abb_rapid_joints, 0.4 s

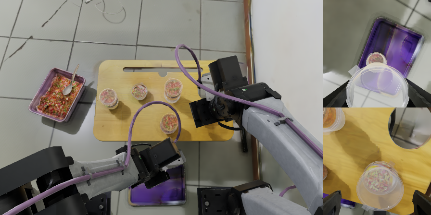R joints 14 78 44 -42 -2 -1, 251 -162 86, 23 10 -97, 26 -96 -3, 75. L joints -64 98 30 -9 5 2, 103 -12 -27, 3 -25 -97, -92 -39 7, 51. Camera 58 -12 717, 31 -2 -95, -3 -100 1
T_ROB_R: MoveAbsJ [13.6,77.9,44.0,-41.9,-2.4,-1.2], vmax, fine, tool0;
T_ROB_R: g_MoveTo 74.8;
T_ROB_L: MoveAbsJ [-64.0,98.2,30.3,-8.6,4.7,2.1], vmax, fine, tool0;
T_ROB_L: g_MoveTo 50.9;

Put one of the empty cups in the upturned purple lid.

T_ROB_R: g_MoveTo 75.4;
T_ROB_L: MoveAbsJ [-69.5,130.0,36.6,19.1,7.6,6.2], vmax, fine, tool0;
T_ROB_L: g_MoveTo 47.0;
